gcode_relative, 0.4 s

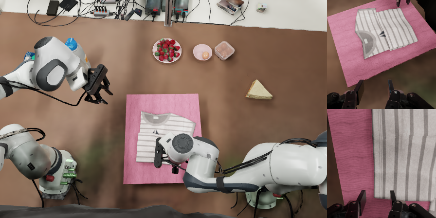R 30 -78 176, -1 0 -100, 100 -3 -1, 45. L 260 243 331, -16 -46 -87, -94 34 0, 44. Camera -143 -15 1289, 36 1 -93, 6 -100 2

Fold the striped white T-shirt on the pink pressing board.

T1 G91 G1 X-1.2 Y-0.2 Z-24.6 A0.2 B-0.1 C-0.4 S44.1
T2 G91 G1 X0.0 Y0.0 Z0.0 A0.1 B0.1 C0.1 S44.6
